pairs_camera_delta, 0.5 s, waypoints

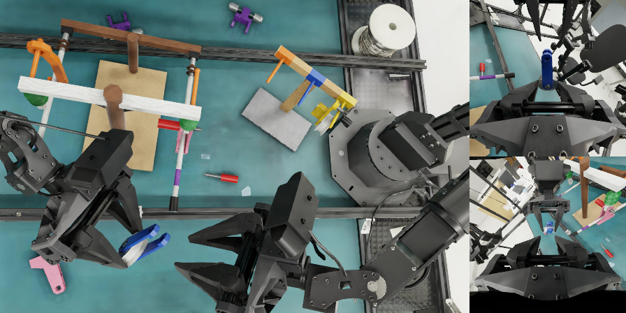R -50 116 504, -94 -9 33, 31 -65 70, 36. L -144 120 557, 56 72 42, -30 65 -70, 42. Camera 758, 22 -22 -95

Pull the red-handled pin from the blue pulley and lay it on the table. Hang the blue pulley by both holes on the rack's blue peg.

R: grip=+1 | L: position x=+14 y=-1 z=-17 rotation rx=-0.7 ry=+2.3 rz=-1.1 grip=-11
